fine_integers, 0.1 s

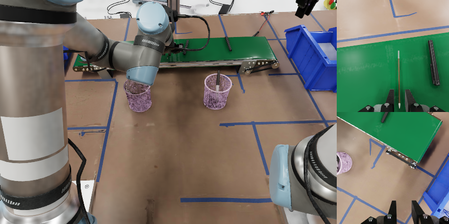R 480 -355 294, 4 2 -100, 51 -86 0, 23. L 584 33 99, 63 -11 -77, -17 -99 0, 16. Camera -123 23 614, 63 1 -78, -1 -100 -3
48017,-35484,29364,-30175,-8225,-701,2284,58364,3295,9863,28958,-2531,10379,1646

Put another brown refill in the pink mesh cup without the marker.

48023,-35458,29346,-30179,-8224,-703,2240,58859,3086,9291,28910,-2532,10517,1643
